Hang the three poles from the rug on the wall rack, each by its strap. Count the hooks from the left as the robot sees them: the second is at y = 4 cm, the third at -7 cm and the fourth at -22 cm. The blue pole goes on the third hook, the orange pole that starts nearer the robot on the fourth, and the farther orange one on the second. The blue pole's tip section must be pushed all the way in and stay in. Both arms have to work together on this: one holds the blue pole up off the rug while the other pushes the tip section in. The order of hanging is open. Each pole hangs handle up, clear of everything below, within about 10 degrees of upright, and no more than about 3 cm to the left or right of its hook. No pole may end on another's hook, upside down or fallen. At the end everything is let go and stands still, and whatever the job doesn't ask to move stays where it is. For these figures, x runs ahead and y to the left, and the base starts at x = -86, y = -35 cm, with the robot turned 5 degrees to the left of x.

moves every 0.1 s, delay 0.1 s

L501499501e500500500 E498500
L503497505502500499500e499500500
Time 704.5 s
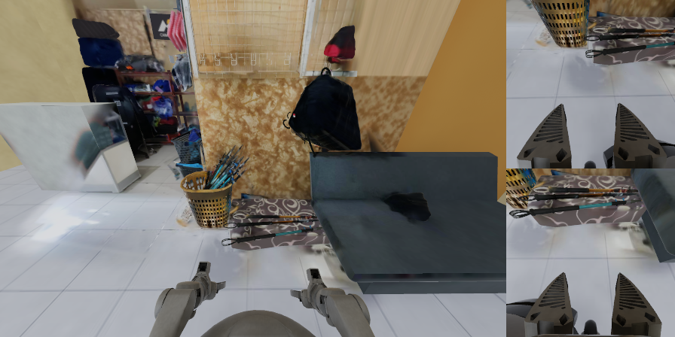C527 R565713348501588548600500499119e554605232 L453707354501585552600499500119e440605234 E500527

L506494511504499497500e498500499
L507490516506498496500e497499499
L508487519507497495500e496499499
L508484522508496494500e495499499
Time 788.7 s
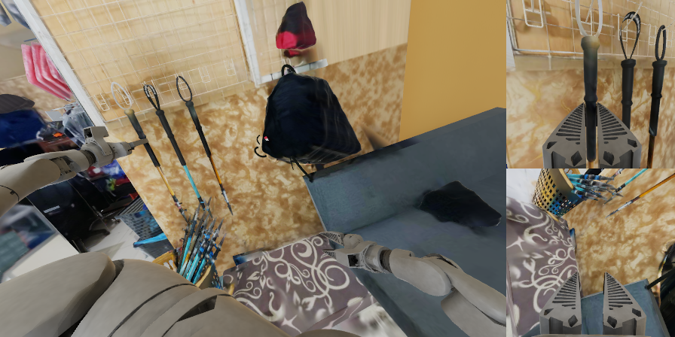C522 R535652372456548576515420558059e565611223 L357506439513504599599503487024e383506277 E535527

L501504502
L501504502
L501504502501500499490
L502503502
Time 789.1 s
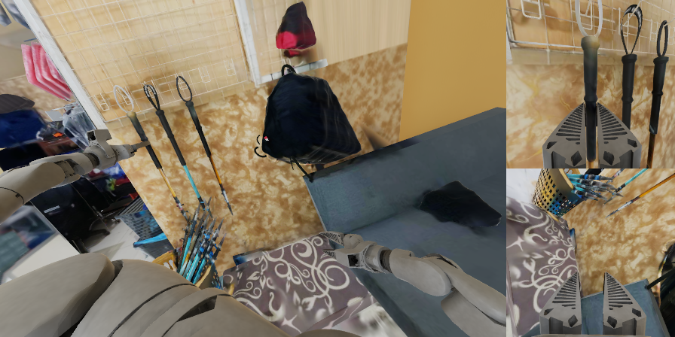C522 R535652372456548576515420558059e565611223 L358509440513504599599502487024e383508278 E535527

L502502501
L501502501500500499490
L501502501
L500503501
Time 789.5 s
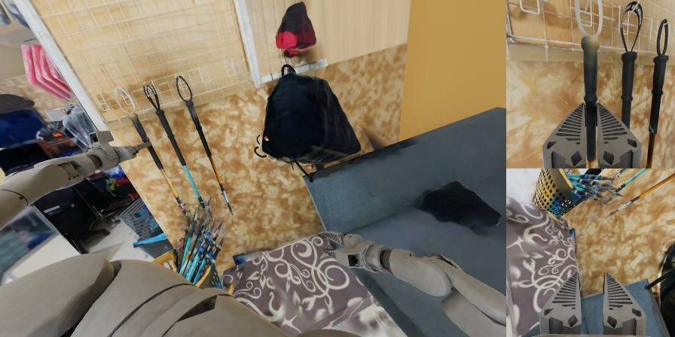C522 R535652372456548576515420558059e565611223 L358510441513504599599501487024e383509278 E535527

L501503501
L501502501501500499490
hold
L501500501
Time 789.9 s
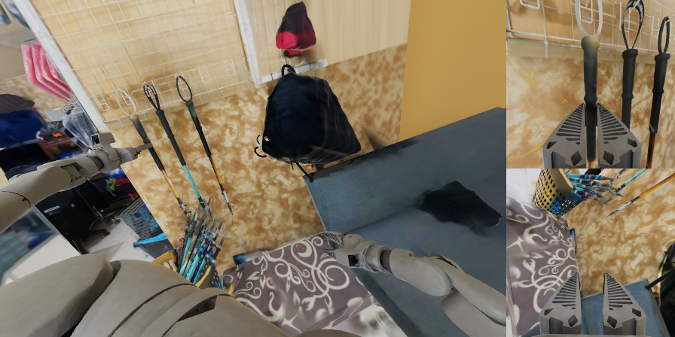C522 R535652372456548576515420558059e565611223 L358512441513504599599501487024e382509278 E535527

L501501501
L501502501
L501501501
L501501501500500499490
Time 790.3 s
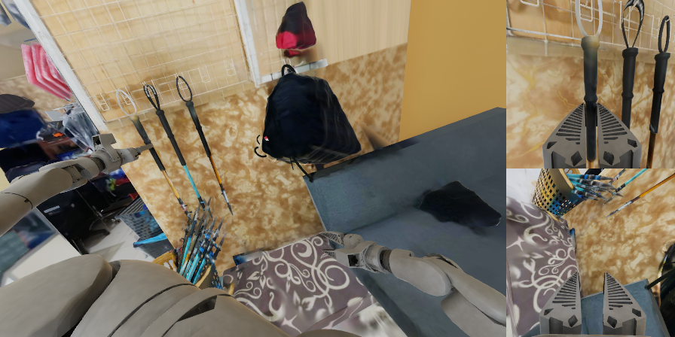C522 R535652372456548576515420558059e565611223 L359513441513503599599500487024e382510278 E535527

L501501501
L501502501
L501502501
L500501500
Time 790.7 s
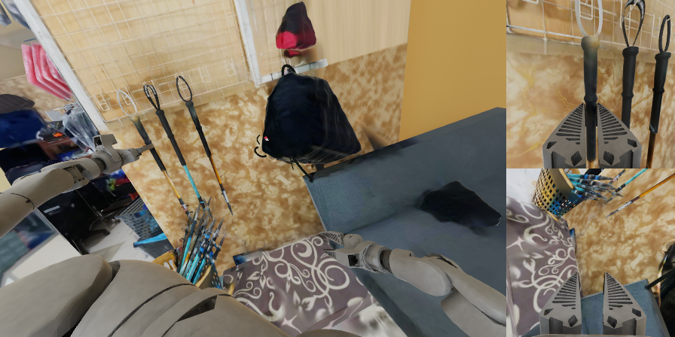C522 R535652372456548576515420558059e565611223 L359513442513503599599500487024e382510278 E535527

hold
hold
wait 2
L500500500501500499536
L500500500500500499536
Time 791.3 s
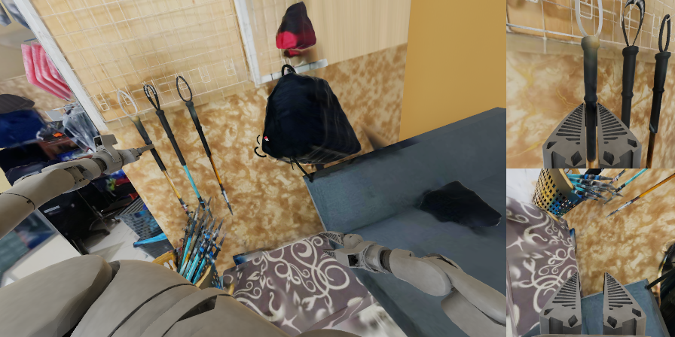C522 R535652372456548576515420558059e565611223 L359514442513503599599499487027e382510278 E535527

L499499500500500500530
L499502500500500500506
L500503500
hold
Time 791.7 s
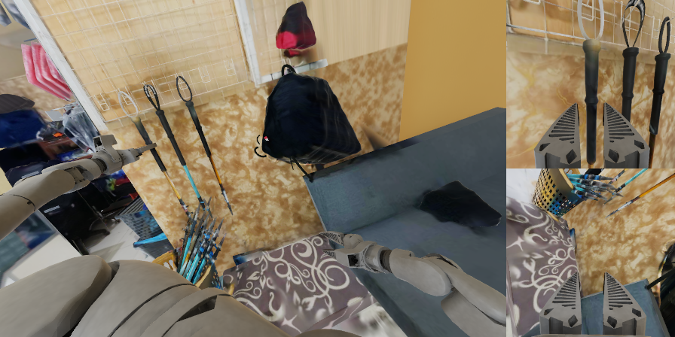C522 R535652372456548576515420558059e565611223 L359513442513502599599499487058e382511278 E535527

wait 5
L498497491e498500492
L494489468500501500500e494505470
L488484439e491515445
L484488419e494528428
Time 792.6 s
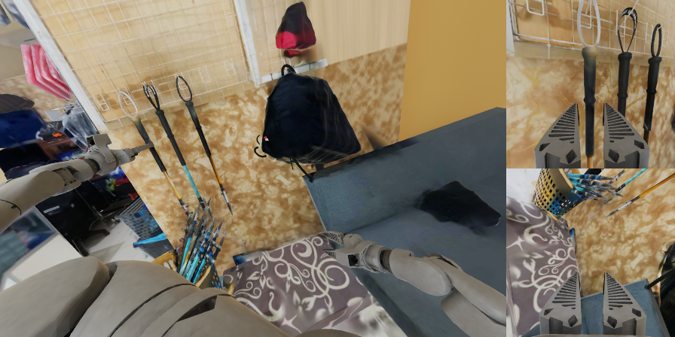C522 R535652372456548576515420558059e565611223 L359511433515503599599499485058e381513270 E535527

L484500413e500538425
L486510423e506540437
L490511449500498499500e507529459
L494506478e504514482
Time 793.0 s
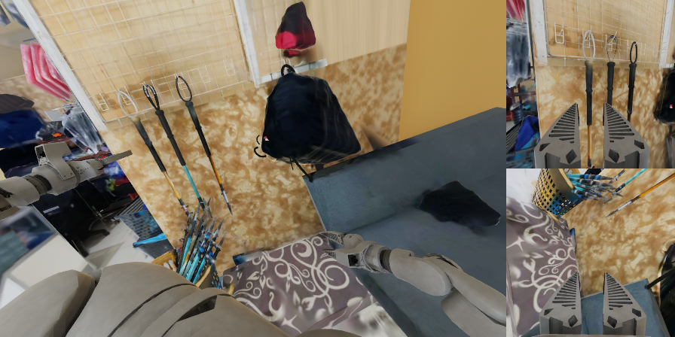C522 R535652372456548576515420558059e565611223 L354511403515503599599499486058e381525245 E535527

L498502495
hold
hold
hold
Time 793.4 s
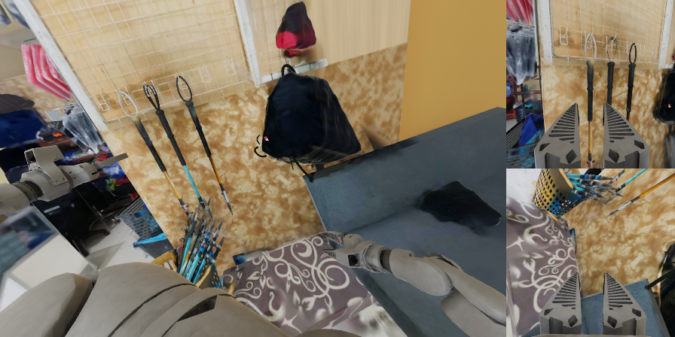C522 R535652372456548576515420558059e565611223 L353512400514502599599498486058e381528241 E535527

hold
hold
hold
hold
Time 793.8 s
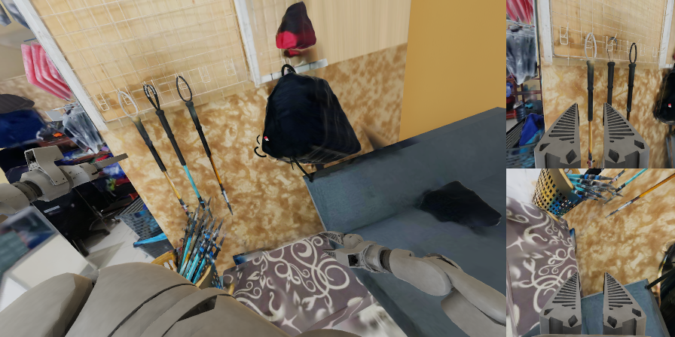C522 R535652372456548576515420558059e565611223 L353512400513503599599498487058e381528241 E535527

hold
hold
hold
hold
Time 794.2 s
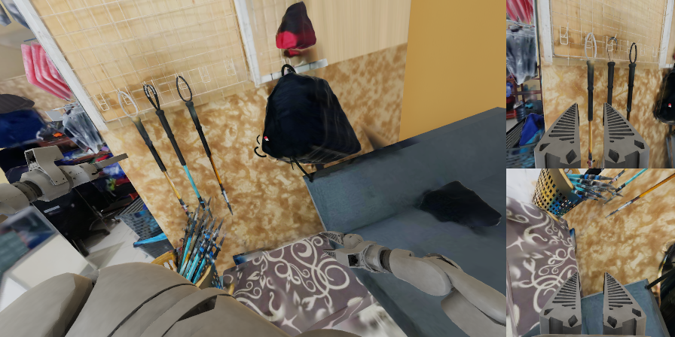C522 R535652372456548576515420558059e565611223 L353512400513503599599499487058e381528241 E535527

hold
hold
hold
hold
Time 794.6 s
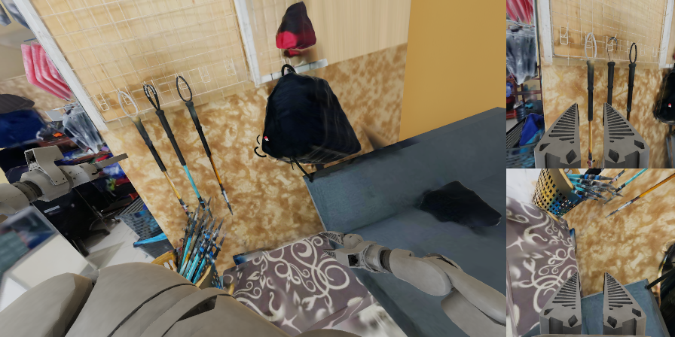C522 R535652372456548576515420558059e565611223 L353512400513503599599499487058e381528241 E535527

done
